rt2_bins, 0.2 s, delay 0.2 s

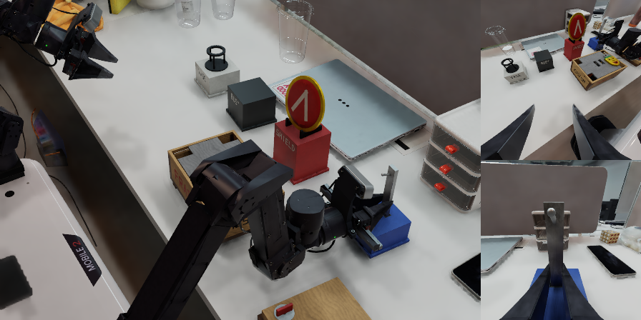R 539 -259 88, 99 -10 3, -10 -99 0, 18. L 247 268 200, 73 -43 -53, -51 -86 1, 59. Camera -118 -784 890, 41 63 -66, 84 -55 0

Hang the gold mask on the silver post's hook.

0 128 128 128 128 128 128 137 128 128 128 128 128 128 79
